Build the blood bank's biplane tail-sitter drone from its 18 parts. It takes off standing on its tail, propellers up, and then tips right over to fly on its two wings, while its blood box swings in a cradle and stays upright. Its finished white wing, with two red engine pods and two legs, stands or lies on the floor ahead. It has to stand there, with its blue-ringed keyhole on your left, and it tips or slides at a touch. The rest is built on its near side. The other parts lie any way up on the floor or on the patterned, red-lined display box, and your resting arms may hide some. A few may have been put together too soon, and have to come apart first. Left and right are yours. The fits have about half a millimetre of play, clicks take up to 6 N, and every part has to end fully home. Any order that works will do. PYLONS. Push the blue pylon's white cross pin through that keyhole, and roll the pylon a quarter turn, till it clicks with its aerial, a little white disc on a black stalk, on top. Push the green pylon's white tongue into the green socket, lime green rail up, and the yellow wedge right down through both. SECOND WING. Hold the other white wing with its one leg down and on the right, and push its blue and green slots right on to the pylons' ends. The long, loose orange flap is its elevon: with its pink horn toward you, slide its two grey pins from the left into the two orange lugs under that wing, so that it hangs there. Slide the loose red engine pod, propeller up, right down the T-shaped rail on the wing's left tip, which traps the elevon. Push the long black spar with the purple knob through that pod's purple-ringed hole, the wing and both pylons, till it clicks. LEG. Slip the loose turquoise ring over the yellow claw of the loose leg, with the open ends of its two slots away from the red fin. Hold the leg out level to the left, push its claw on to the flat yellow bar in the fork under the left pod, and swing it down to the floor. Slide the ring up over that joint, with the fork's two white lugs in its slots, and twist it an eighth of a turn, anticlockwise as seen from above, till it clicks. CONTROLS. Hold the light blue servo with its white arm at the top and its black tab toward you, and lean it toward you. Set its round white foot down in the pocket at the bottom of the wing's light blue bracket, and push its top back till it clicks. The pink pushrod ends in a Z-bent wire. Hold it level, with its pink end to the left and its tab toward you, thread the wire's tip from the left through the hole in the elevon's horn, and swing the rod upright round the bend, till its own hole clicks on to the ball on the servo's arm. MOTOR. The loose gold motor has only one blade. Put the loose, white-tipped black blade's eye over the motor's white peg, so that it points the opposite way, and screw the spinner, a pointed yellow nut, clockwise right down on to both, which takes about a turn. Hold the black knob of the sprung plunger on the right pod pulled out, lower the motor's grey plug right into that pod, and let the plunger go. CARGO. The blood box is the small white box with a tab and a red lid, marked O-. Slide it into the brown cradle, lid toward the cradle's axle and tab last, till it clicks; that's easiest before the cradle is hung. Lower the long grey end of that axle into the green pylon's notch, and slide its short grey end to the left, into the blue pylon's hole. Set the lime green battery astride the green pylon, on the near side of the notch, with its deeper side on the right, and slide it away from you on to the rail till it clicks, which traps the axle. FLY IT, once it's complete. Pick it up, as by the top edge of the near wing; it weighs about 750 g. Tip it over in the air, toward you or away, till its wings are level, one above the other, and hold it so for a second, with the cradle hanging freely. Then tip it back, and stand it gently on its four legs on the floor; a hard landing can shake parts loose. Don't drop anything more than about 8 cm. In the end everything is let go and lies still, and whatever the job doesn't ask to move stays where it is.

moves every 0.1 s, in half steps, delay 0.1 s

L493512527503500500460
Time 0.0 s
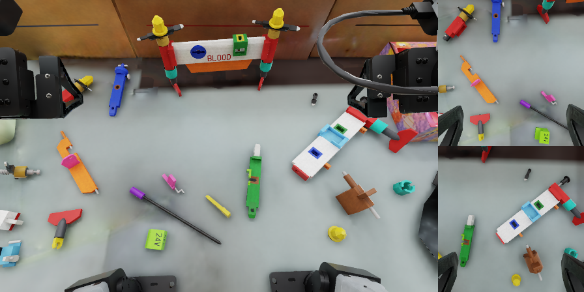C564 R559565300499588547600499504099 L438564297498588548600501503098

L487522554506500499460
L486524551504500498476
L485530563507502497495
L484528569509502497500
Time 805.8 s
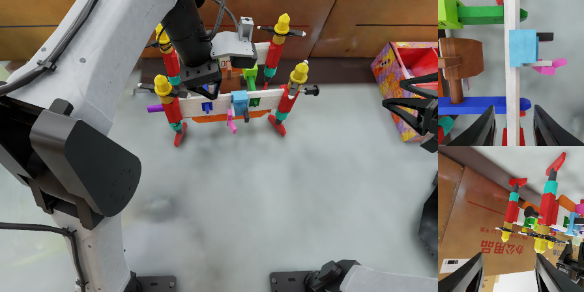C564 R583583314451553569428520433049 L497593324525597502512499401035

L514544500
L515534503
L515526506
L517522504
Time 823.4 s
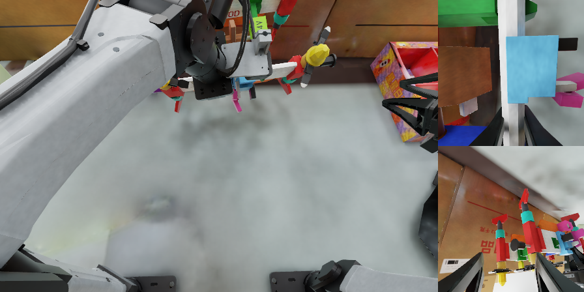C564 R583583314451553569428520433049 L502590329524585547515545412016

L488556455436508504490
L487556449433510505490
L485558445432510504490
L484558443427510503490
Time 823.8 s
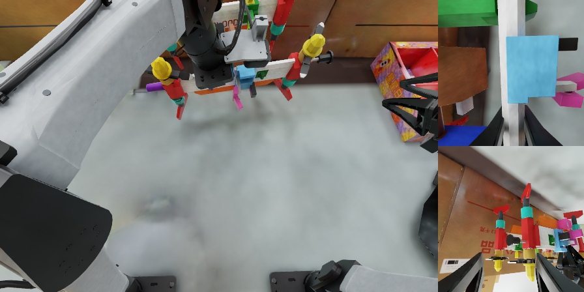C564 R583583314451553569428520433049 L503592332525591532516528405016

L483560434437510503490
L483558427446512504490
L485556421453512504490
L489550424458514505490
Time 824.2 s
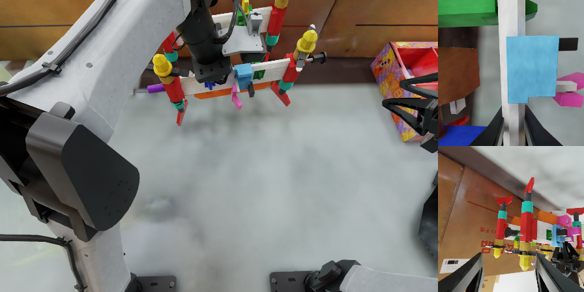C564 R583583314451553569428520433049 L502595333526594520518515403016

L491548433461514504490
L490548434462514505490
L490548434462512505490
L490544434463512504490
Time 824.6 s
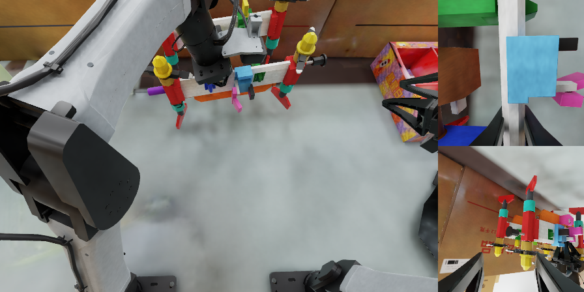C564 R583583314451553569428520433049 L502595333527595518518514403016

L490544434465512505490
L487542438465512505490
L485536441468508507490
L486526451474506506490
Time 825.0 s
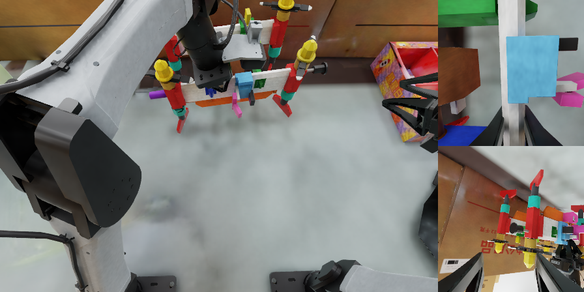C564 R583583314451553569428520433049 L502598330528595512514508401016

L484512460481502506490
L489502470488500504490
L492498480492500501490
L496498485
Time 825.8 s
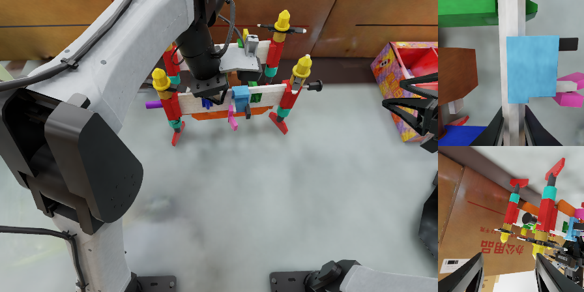C564 R583583314451553569428520433049 L500601325525597501512498401016

L500494500
L500494500
L500494500
L500494500
L500494500
L500494500
L500494500
L500496500
L500498500
L501500498
L501502498
L501506498
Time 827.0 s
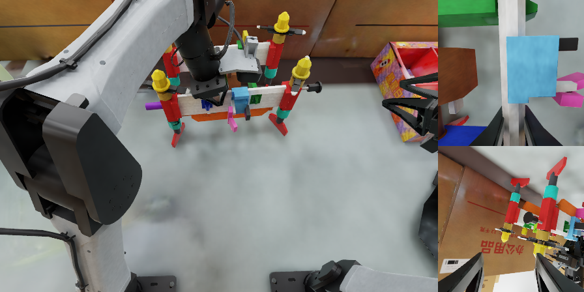C564 R583583314451553569428520433049 L500602324525597501512498401016

L503508500
L503510500
L504510498
L502512497
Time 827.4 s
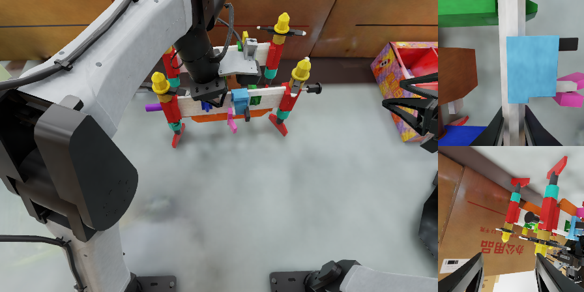C564 R583583314451553569428520433049 L500602324526597502512499401016

L502514497502500501490
L503516495
L503518495
L504518498
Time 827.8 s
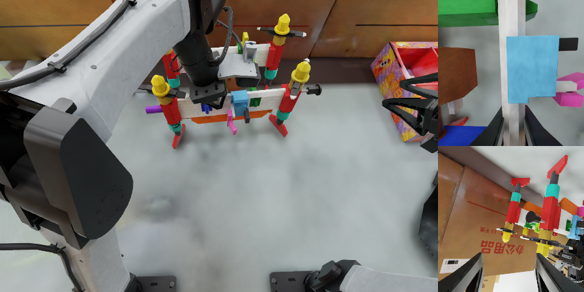C564 R583583314451553569428520433049 L500603323527596503511500401016

L504518498
L504516498
L503516500
L503516500
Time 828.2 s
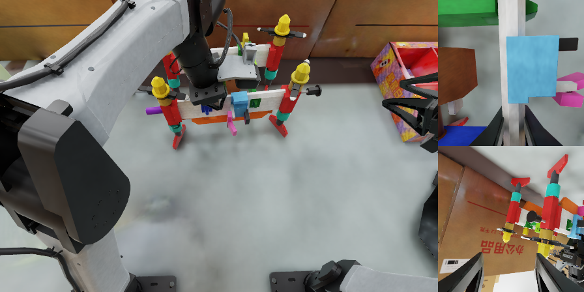C564 R583583314451553569428520433049 L500604323527596503511500401016

L503514500
L503516500
L502514501
L502514501
L500514500
L500512500
L499512502
L499510502
L499510502
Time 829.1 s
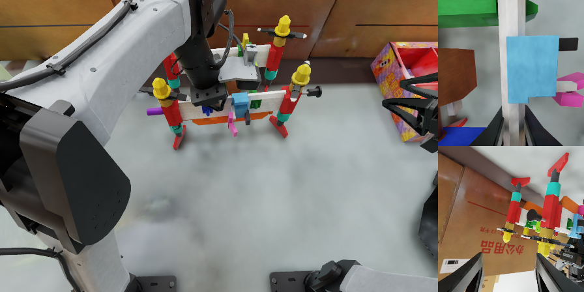C564 R583583314451553569428520433049 L500604322526596503511500401016

L498510503
L498508503
L498508503
L499508502
L499508502
L499508502
L498508503
L498506503
L499504504
L499502504
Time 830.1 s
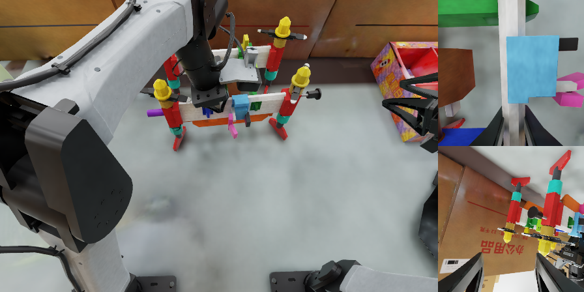C564 R583583314451553569428520433049 L501605322526597502511499401016

L499502504
L499502504
L501502506
L499500504
L499502504
L499500504
L499502504
L500500503
L500500503502500501519
L500500503502500501519
L500500500500500500516
L495502487493500503500
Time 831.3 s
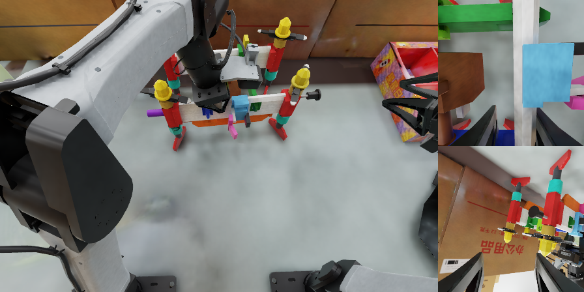C564 R583583314451553569428520433049 L501605324527596505511502401034

L496502485493500503500
L496502485493500503500
L493496485493500503500
L490488486493500503500
L489476485494500501500
L486466485
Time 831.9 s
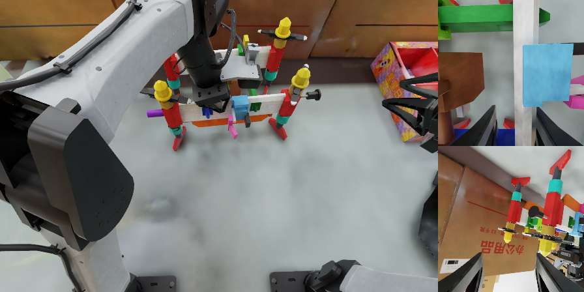C564 R583583314451553569428520433049 L501604324526596505512502401034

L481460485
L477456484493500503500
L473458483493500503500
L472464478489500505500
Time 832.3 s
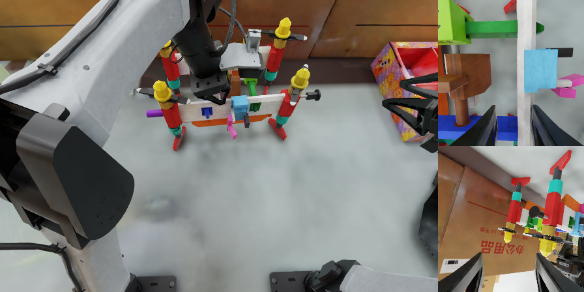C564 R583583314451553569428520433049 L501597325528596508512505401034

L471478468484502506500
L475488463483502507500
L477500460481502506500
L479506461481502506500
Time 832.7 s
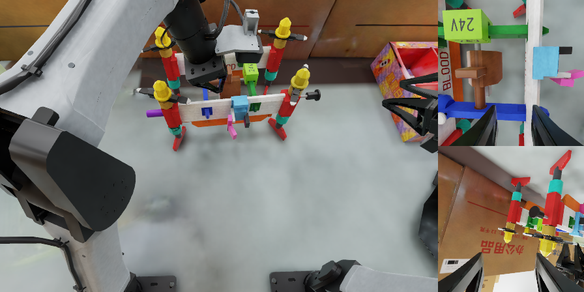C564 R583583314451553569428520433049 L500591327528595511513507401034

L482508466484504506500
L485508470487504505500
L483508471487504505500
L483508471487502505500
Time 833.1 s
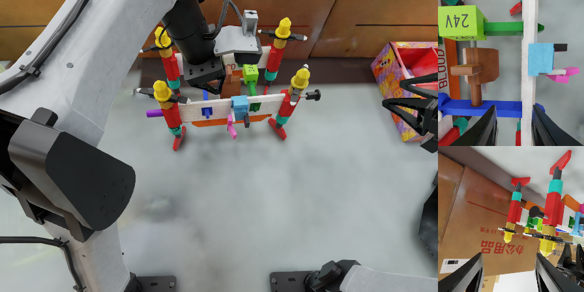C564 R583583314451553569428520433049 L499591325528596509513506401034

L487508474488502504500
L492506480491502503500
L495506487493502503500
L497504491
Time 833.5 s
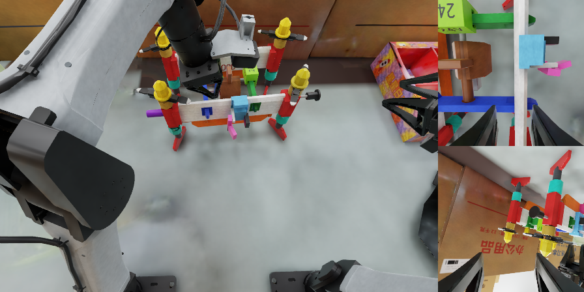C564 R583583314451553569428520433049 L497591323526596505512502401034

L499504494
hold
hold
hold
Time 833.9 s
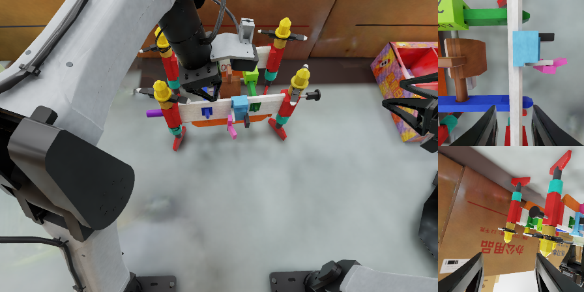C564 R583583314451553569428520433049 L497592322525597503511500401034

hold
hold
hold
hold
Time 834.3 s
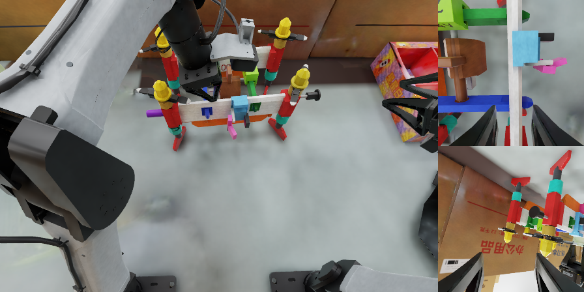C564 R583583314451553569428520433050 L497592322525597503511500401034

hold
L500498503
hold
L500498503
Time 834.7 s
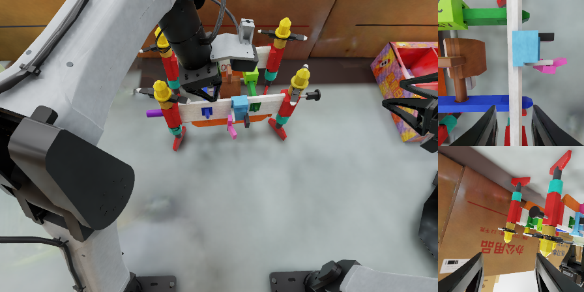C564 R583583314451553569428520433050 L497592322525597503511500401034

hold
hold
hold
hold
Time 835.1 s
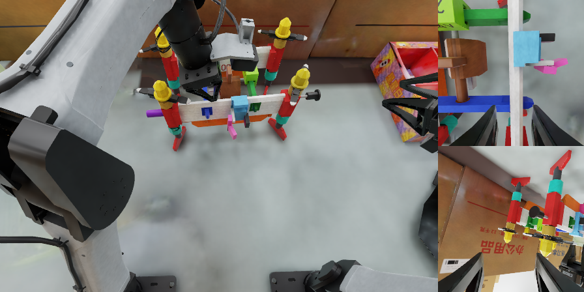C564 R583583314451553569428520433050 L497592322525597503511500401034

hold
hold
hold
hold
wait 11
done
